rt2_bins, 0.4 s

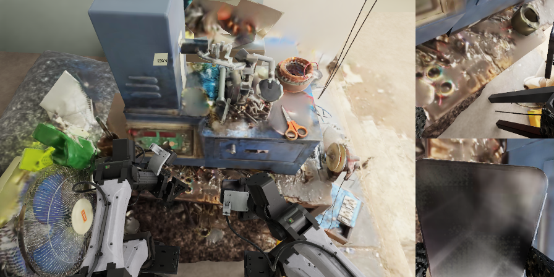R 190 -79 124, 56 33 -76, 81 0 59, 75. L 199 126 161, 30 -67 -68, -58 -69 43, 92. Camera -94 25 873, 54 1 -84, 6 -100 2

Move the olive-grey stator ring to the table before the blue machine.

0 128 156 124 134 106 139 159 128 127 128 128 128 128 6
